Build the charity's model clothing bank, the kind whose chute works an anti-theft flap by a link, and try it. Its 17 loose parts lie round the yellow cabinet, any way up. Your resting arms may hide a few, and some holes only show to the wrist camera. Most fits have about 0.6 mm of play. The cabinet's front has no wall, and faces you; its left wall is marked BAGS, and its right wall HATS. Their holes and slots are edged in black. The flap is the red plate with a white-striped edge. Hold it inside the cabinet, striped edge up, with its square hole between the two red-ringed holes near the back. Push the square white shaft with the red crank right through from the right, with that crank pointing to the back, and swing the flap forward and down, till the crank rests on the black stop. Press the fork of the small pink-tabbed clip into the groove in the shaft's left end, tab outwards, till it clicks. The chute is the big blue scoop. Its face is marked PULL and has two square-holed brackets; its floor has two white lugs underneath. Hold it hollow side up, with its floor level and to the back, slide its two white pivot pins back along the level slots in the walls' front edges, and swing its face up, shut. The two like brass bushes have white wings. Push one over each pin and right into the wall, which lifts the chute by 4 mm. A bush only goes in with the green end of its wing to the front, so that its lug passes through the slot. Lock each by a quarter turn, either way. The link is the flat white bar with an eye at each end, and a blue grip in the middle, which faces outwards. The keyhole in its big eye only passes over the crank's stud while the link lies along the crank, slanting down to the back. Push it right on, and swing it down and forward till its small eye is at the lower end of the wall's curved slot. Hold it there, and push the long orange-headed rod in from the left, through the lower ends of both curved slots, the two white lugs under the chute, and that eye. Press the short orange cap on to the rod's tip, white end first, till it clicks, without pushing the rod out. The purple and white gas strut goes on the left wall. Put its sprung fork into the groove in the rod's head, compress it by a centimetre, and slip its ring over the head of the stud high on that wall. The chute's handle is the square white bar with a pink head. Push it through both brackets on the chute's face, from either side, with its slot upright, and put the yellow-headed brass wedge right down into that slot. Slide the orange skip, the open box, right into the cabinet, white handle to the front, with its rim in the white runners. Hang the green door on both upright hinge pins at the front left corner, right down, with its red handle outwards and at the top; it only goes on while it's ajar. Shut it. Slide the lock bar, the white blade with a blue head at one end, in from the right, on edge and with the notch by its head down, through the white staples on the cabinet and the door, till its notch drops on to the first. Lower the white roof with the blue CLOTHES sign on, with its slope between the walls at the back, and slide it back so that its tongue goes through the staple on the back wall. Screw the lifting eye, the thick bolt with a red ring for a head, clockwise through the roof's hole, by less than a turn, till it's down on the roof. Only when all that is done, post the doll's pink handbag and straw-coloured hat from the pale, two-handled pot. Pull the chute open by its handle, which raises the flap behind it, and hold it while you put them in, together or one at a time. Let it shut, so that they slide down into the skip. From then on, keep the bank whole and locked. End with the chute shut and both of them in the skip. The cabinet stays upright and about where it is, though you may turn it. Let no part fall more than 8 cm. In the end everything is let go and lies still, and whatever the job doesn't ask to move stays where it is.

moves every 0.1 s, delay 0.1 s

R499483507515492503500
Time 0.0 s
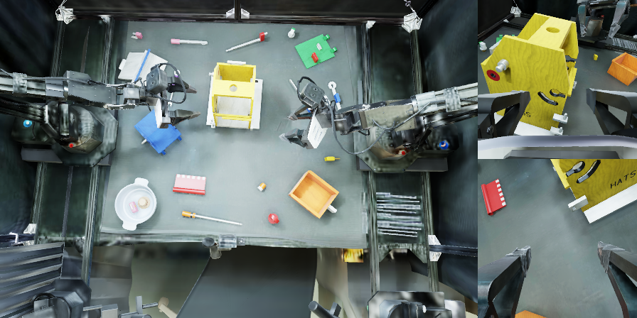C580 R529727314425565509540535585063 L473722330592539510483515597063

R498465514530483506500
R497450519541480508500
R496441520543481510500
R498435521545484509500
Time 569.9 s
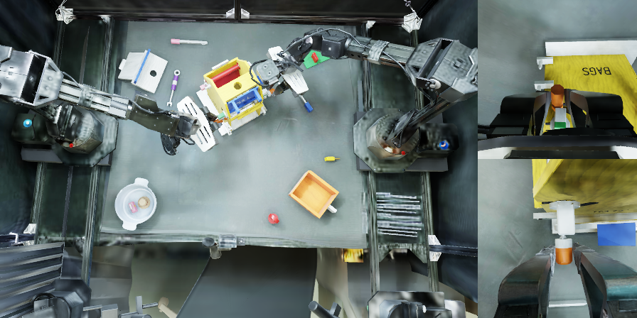C580 R521741344460588473450504586015 L485740323541587528552503414014

R500500500
hold
R501500502
R501500503
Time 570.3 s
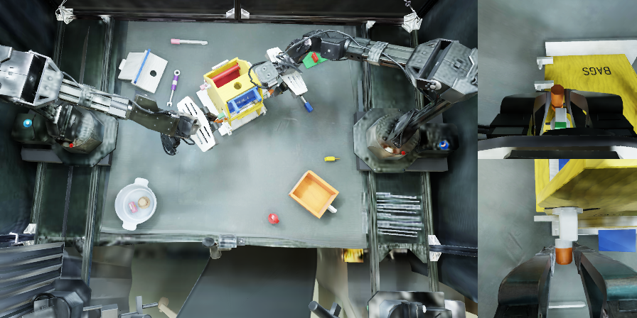C580 R521741343461588473448503586015 L485740323541587528551503414014

R500500503
R500500502
R499501502
R497500500
R496501500
R496500500
R496500499
R496500499
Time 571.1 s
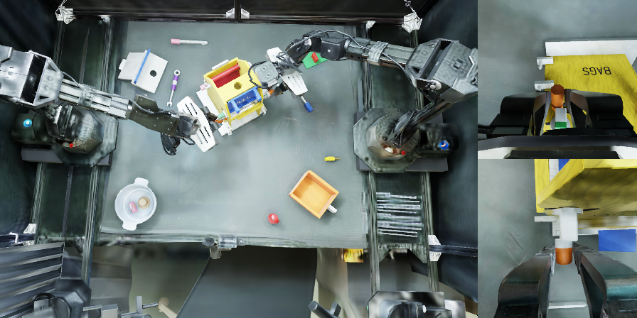C580 R521741343461588473449503586015 L485740323541587528551503414014

R496500499
R497500500
R497500500
R498501501
R498500500
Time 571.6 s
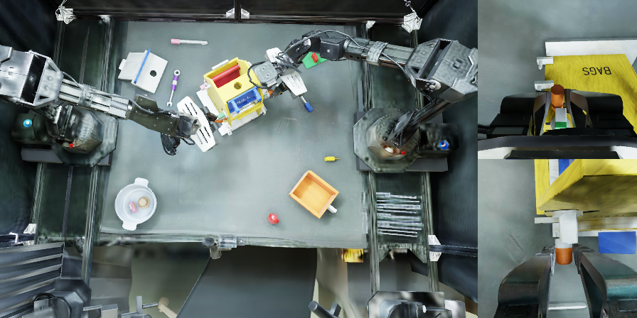C580 R520741343461588473449504586015 L485740323541587528551503414014

R498500501
R498501500
R498500500
R498500500
R498500500
hold
R498500501
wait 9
R498500500
R498500500
R497500500
R498500500
R498499501
R498499501
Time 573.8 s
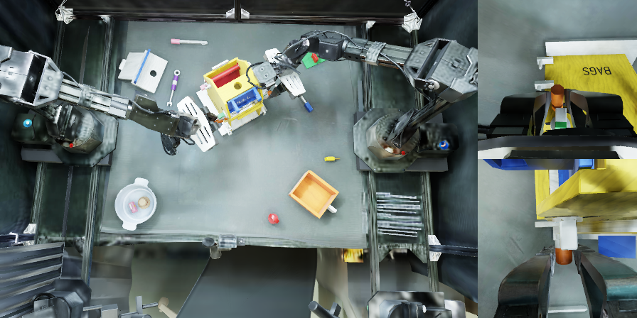C580 R519741342460588472449504586015 L485740323541587528551503414014

R498499501
R498499501
hold
R499499501
hold
hold
R498499501
R499499501
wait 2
R500500500500501500514
R501502500499501499512
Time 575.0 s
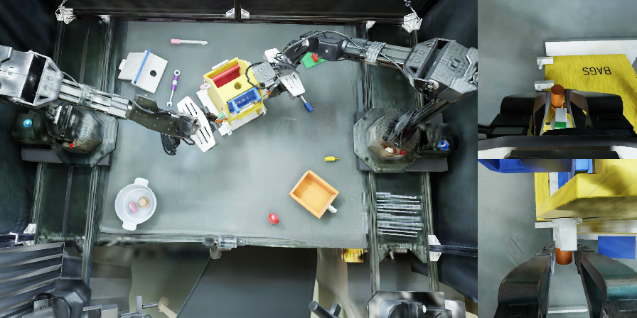C580 R519741342461588472450504586016 L485740323541587528551503414014

R501501500500500500510
R501501501
hold
R502501501
R502501501
R502501501
R502501502
R502501502
R502501501
R502501501
R502501501
R502501501
R502501502
R502501501
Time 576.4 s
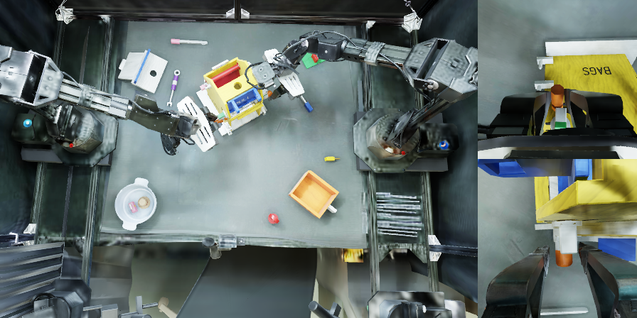C580 R519741342460588472450504586027 L485740323541587528551503414014

R502502501
R502501501
R502501501
R502502500
R502501501
R502501501
R502501501
R502501501
R502501500
R502501501
R502501501
R502501501
R502501501
R502501501 L500500501501500500514
R502501501 L500501501501500500514
L500501499500500500512
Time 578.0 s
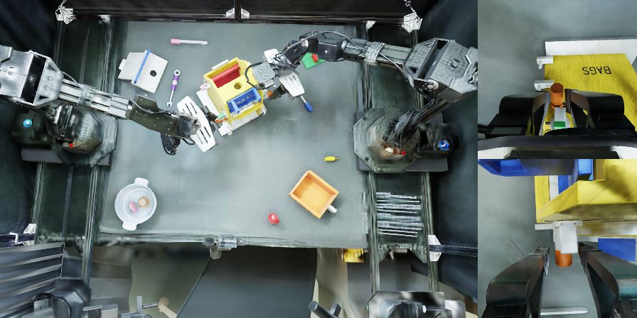C580 R519741342460588472450504586027 L486740323542586528551504414020

R502501501
R502501501 L499501498
R502501501 L499502499
R502502500 L499501499
L499502499
L499502499
R502502500 L499502499
L498501499
L498502499
L499501498
L498502499
L498502499
L498502499
L498502498
L498501499
L498502499
L498501499
L498501499
hold
L498501499
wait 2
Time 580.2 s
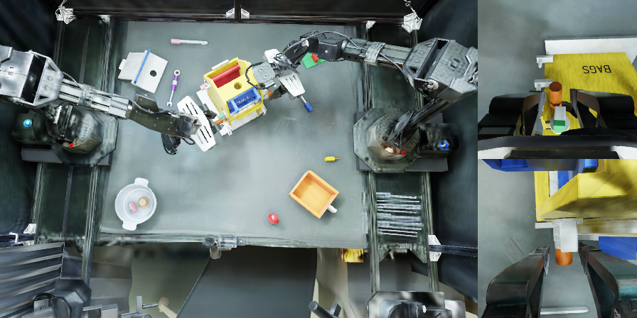C580 R519741342460588472450504586027 L486740323542586528551503414027

hold
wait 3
R502495503499501500500 L498495499
R505490506498502500500 L496488498
R507480509 L494479495500499498500
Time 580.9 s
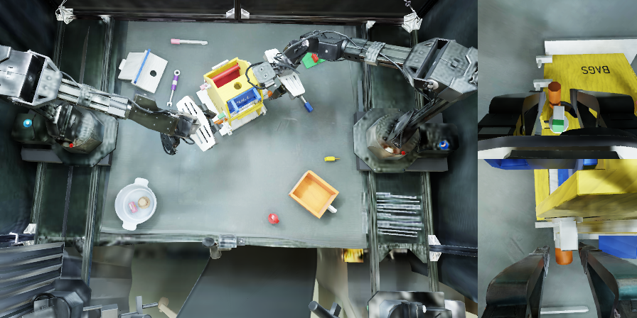C580 R520741342461588472450505586027 L485739323541587528552503415027

R506470510501501502500 L493472492499499497500
R499459512504501505537 L497461497495492492515
R494451514507501508537 L502452503491485487515
R486441516510501511523 L505445513485476482508
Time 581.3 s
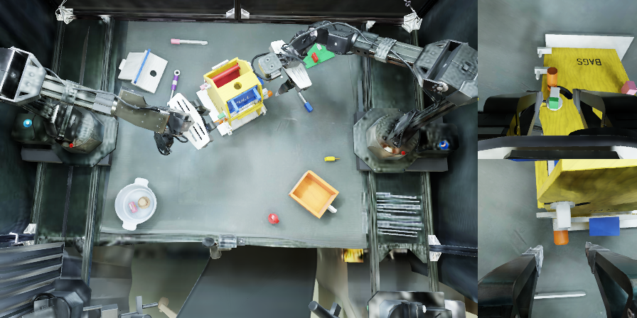C580 R522732345459587473451504587049 L483729322544585528557498418037

R480434518513502513506 L505440521481469478500
R478428517514503515500 L501444529477464478500
R478424515515503516500 L499449531476462478500
R481422510514503517500 L495458531474461480500
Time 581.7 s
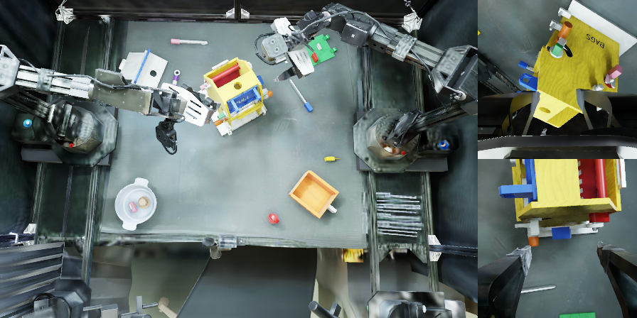C580 R517711351446583486454485588062 L483710329554580528579464450041

R483420507514503517500 L491466531474461481500
R487420504513504517500 L489473530473460482500
R489418502513504517500 L487478529473460484500
R492417499512505517500 L487485528473460485500
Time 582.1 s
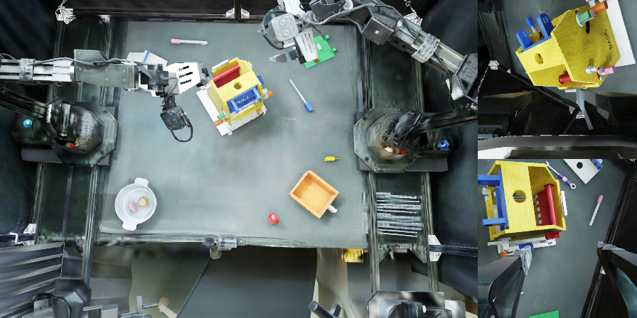C580 R513686354432573502463464586062 L478699340556577530579439507041

R494418498511505517500 L486490527472460486500
R496418497510506518500 L485496526473459487500
R498418496510506518500 L484499525473459488500
R501418495508507519500 L485506523473459489500
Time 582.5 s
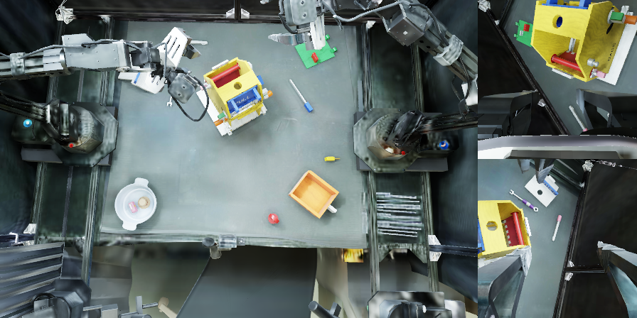C580 R511660354420558515477448582062 L472697349552579532550441563041

R502417493507508519500 L485509522473458489500
R498420494504510520500 L484515520473457491500
R494422494503510521500 L483520519474457493500
R477440496499512520500 L482528517475457496500
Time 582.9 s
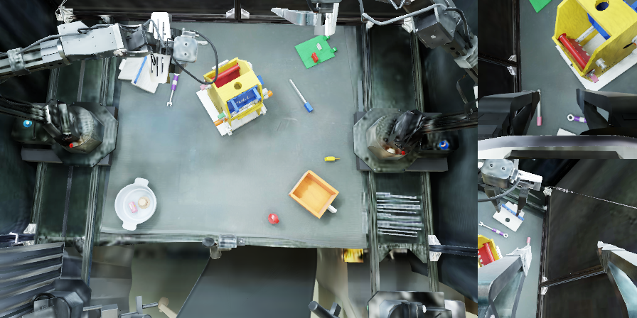C580 R512633353412539528499440580062 L465700355546583531500465594041

R461459499496513517500 L481534516475457498500
R447489498495510511500 L480540513475457500500
R443511499496508505500 L478544512476456502500
R445529498497505500500 L476549508476456505500
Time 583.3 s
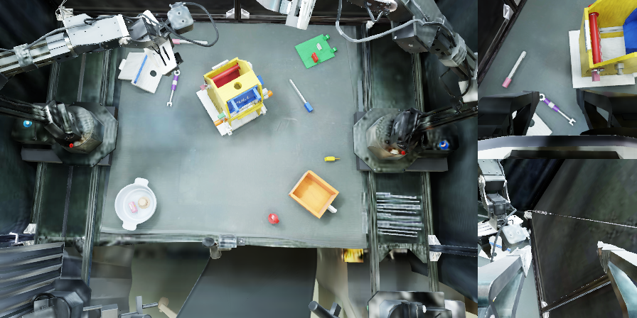C580 R499624353412527539520447582062 L457711360533591526448495585041

R447538495497504497500 L474554506477456507500
R452544493497503495500 L470558501478457511500
R455549492498502494500 L467562497478458513500
R460550490499501494500 L470553494482467513500
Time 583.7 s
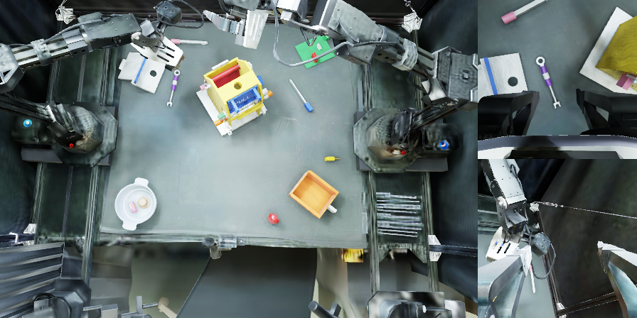C580 R481641353416534542521450584062 L448729360514598512410507544041

R463554490499501493500 L474544493486475512500
R466560490499501491500 L485527495492487508500
R469562489499500491500 L491515499496494505500
R474563488499500491500 L496507500498498502500
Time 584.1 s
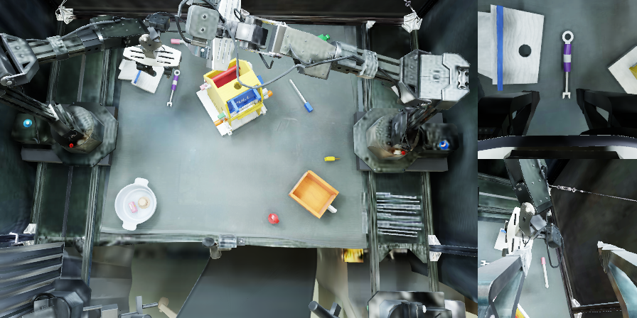C580 R469662351421544542518450585062 L440741358501600500402501518041

R477563488500500490500 L498505501
R482565487500500490500 L498504501
R485566487500500489500 L497504501
R489565487500499489500 L497505501
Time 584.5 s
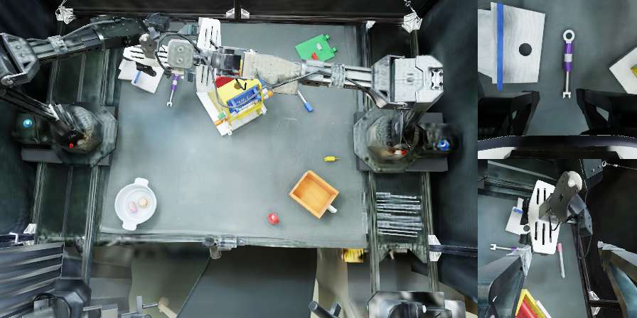C580 R461687348428556542511450586062 L440741358501600499401501517041

R491565487500499489500 L498504501
R495565487500499490500 L498505501
R498567487501499489500 L498505501
R499553489501499491500 L498504501
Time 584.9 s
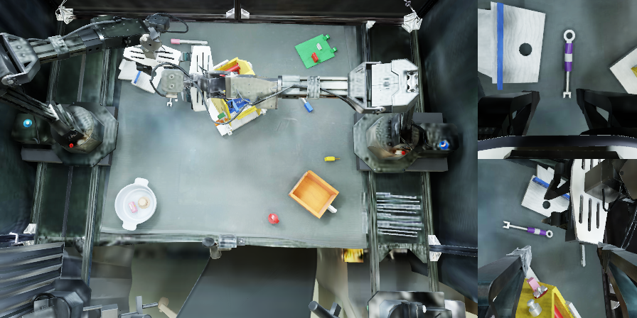C580 R459713345438567542503449586062 L440742358500600499401501517041

R499542490501499493500 L498503501
R498520493501499497500 L498503501
R498505494 L498503500
R497496495 L499502501
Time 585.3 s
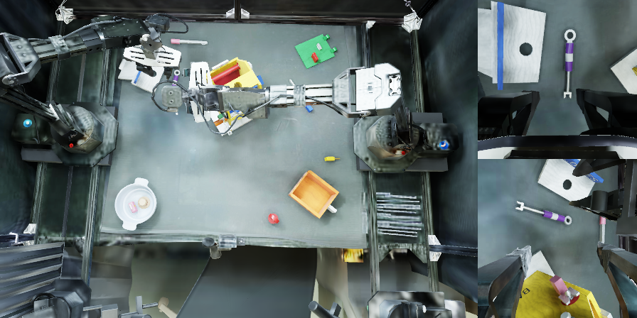C580 R460728344445572542498449586062 L440742358500600499401500517041

R497495495
R497493495
R498494495 L499502501
R498494495
R497494495
R497492495
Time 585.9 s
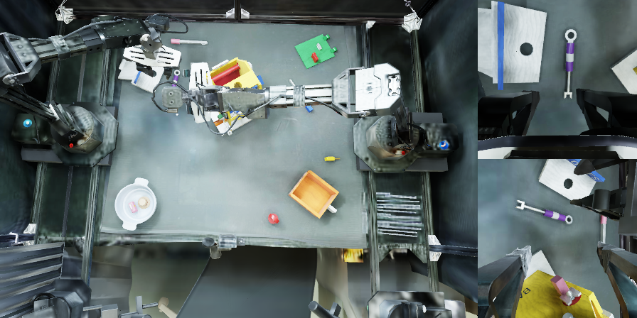C580 R460728344445572542498449586062 L440742358500600498401500516041

R497493495
R497493496
R496491495
R496492495
R497492495
R497493495
R497493495
R497492495
R497493495
R497493494
R497493495
R497493497
R498493497
R498492497
R498493497
R498493497
R506483498498501502500
R514475498496501501500
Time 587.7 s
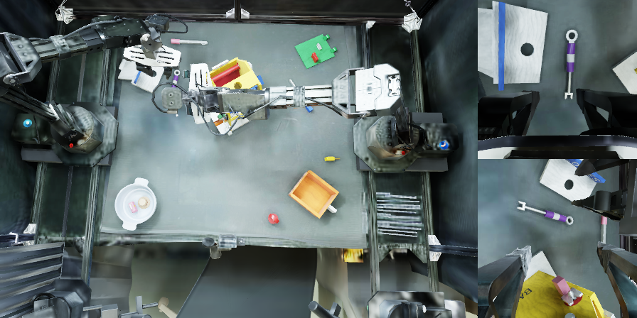C580 R460728343445572542498449586062 L440742358499600498401500516041

R528457496493502503500
R539446496491502504500
R546441494491503505500
R551445494491503504500
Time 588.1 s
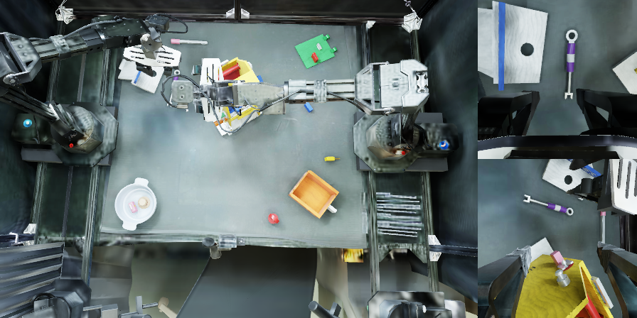C580 R469715339443574536500456590062 L440742358499600498401500516041

R554451493491503503500
R557456493491503502500
R558459491491503503500
R560463490491503503500
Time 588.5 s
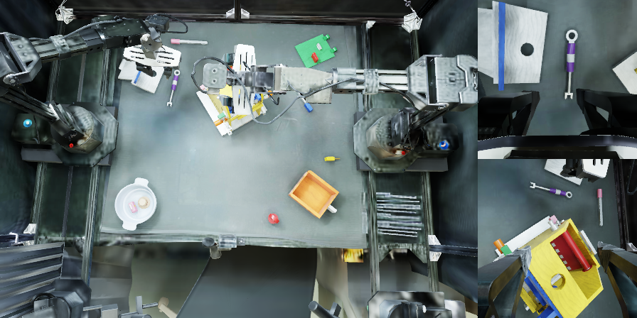C580 R488698335441575529505467594062 L439742358499600498401500516041

R562469489491502502500
R563473489491502502500
R564479489490502502500
R566485489489503502500
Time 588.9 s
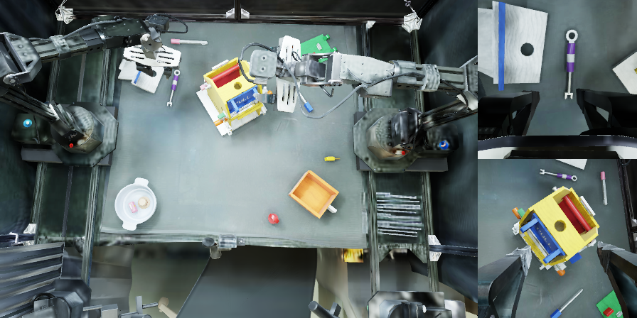C580 R510685330438575522508478597062 L439742358499600498401500516041

R565494487488503502500
R565501487488503502500
R552513489488503502500
R538521492489502501500
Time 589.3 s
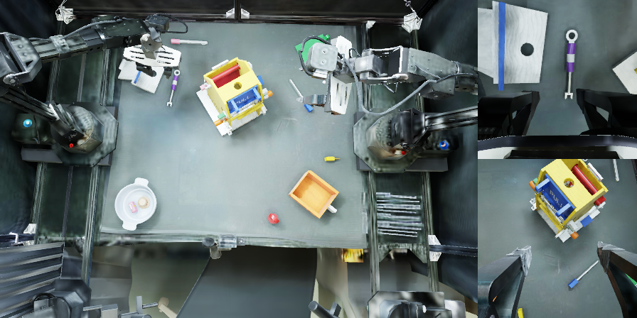C580 R534681325434574514512492599062 L439742358499600498401500516041

R519520497493502499500
R506512500497501499500
R498508500
R497507501
